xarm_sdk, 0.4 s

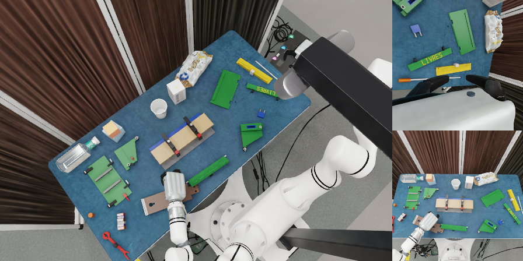R 377 -464 278, 44 28 -86, 86 16 49, 27, tips -10 75 129, -8 125 135, -15 88 81, -33 87 76, -52 92 73. L 330 176 73, 34 7 -94, 71 -67 21, 78, tips -8 51 139, -8 145 147, 6 89 89, 23 90 84, 42 97 82. Camera 139 207 1201, 26 -21 -94, -64 -77 0
right.set_servo_cartesian([377.0, -464.3, 277.8, 150.3, -9.9, 105.9])
right.set_gripper_position(222)
right.move_thumb(-9.5, 75.2, 128.9)
right.move_index(-8.5, 125.1, 134.8)
right.move_middle(-15.0, 88.0, 80.7)
right.move_ring(-32.9, 87.4, 75.9)
right.move_little(-51.9, 92.2, 72.7)
left.set_servo_cartesian([329.8, 176.0, 73.1, 167.4, -16.1, 50.3])
left.set_gripper_position(640)
left.move_thumb(-7.6, 51.4, 139.0)
left.move_index(-7.5, 145.1, 147.4)
left.move_middle(5.6, 89.0, 88.8)
left.move_ring(23.4, 90.3, 84.2)
left.move_little(41.9, 97.1, 81.7)

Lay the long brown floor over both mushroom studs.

right.set_servo_cartesian([377.0, -464.4, 277.8, 150.3, -9.9, 106.0])
right.set_gripper_position(268)
right.move_thumb(-9.6, 76.0, 128.6)
right.move_index(-8.4, 124.4, 134.6)
left.set_servo_cartesian([313.4, 203.7, 62.4, 173.1, -3.6, 59.5])
left.set_gripper_position(698)
left.move_thumb(-7.6, 51.6, 139.0)
left.move_index(-7.5, 144.9, 147.4)
